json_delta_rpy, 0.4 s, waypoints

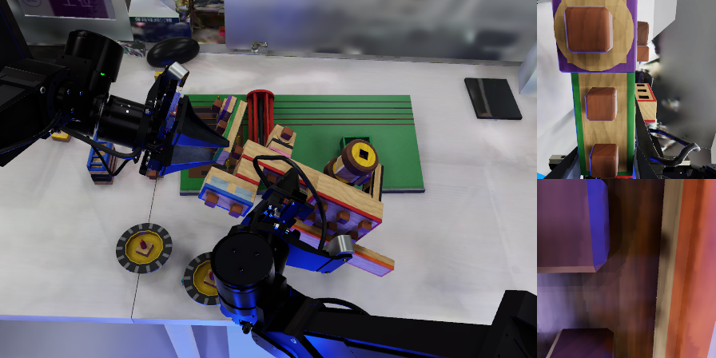R 358 -21 186, 98 -19 -6, 1 35 -94, 31. L 375 73 219, 3 -94 -35, 0 -35 94, 31. Camera -1 -2 701, 57 1 -82, 8 -100 4

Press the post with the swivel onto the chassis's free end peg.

{"right": {"position": {"x": -0.3, "y": 0.7, "z": -0.8}, "rotation": {"roll": 0.3, "pitch": 0.1, "yaw": 0.3}, "grip": 0.00}, "left": {"position": {"x": 1.0, "y": -2.0, "z": 1.2}, "rotation": {"roll": 0.0, "pitch": -0.3, "yaw": -0.2}, "grip": 0.00}}
